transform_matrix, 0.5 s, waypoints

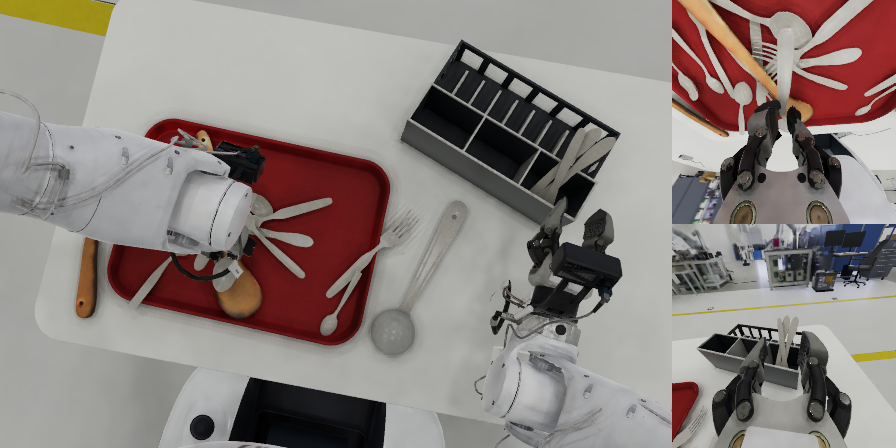R 447 -287 199, 100 -10 2, -10 -99 -4, 44. L 316 169 75, -5 1 -100, -13 -99 -1, 8. Camera 227 -11 998, 16 4 -99, 22 -98 0
right matrix: -0.021 -0.098 0.995 0.447 -0.034 -0.995 -0.098 -0.287 0.999 -0.036 0.017 0.199; gripper: 0.044
left matrix: 0.991 -0.126 -0.045 0.316 -0.125 -0.992 0.015 0.169 -0.047 -0.009 -0.999 0.075; gripper: 0.008

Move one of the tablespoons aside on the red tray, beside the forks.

right matrix: -0.020 -0.099 0.995 0.446 -0.034 -0.994 -0.099 -0.287 0.999 -0.036 0.017 0.199; gripper: 0.045
left matrix: 0.937 -0.334 -0.105 0.305 -0.331 -0.943 0.047 0.076 -0.115 -0.009 -0.993 0.061; gripper: 0.000
